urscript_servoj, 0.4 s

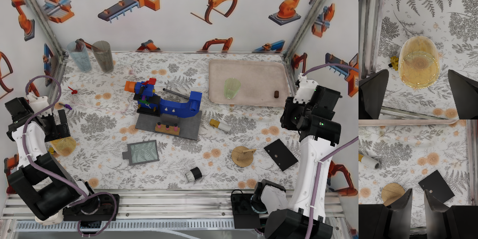R joints -23 54 60 -52 -13 -13, 238 -374 233, 71 -6 -71, -9 -100 0, 17. L joints 36 72 47 -36 10 20, 236 455 104, 50 14 -86, 27 -96 0, 90. Camera -172 7 954, 49 -2 -87, -1 -100 2
servoj([-0.3939, 0.9413, 1.0508, -0.9099, -0.2235, -0.2245]) # right
rq_move(210) # right
servoj([0.6368, 1.2577, 0.8285, -0.6305, 0.1678, 0.3438]) # left
rq_move(15) # left

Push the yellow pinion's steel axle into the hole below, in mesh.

rq_move(213) # right
servoj([0.6286, 1.2454, 0.7831, -0.5550, 0.1561, 0.3440]) # left
rq_move(14) # left
